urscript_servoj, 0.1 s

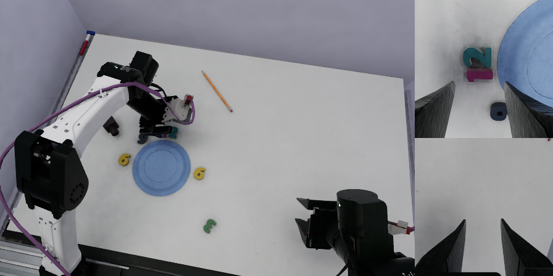R joints 18 62 54 -54 5 100, 249 -203 163, 47 4 -88, 88 11 47, 45. L joints -9 130 109 -66 29 80, 435 186 48, -1 -50 -87, -100 0 1, 57. Camera 145 1 779, 36 7 -93, 19 -98 0
servoj([0.3141, 1.0872, 0.9436, -0.9457, 0.0864, 1.7398]) # right
rq_move(130) # right
servoj([-0.1594, 2.2650, 1.9018, -1.1452, 0.5137, 1.4004]) # left
rq_move(98) # left

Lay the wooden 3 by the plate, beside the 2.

servoj([0.3076, 1.0814, 0.9052, -0.9078, 0.0605, 1.7379]) # right
rq_move(132) # right
servoj([-0.2392, 2.1302, 1.7676, -1.1536, 0.5138, 1.4444]) # left
rq_move(5) # left
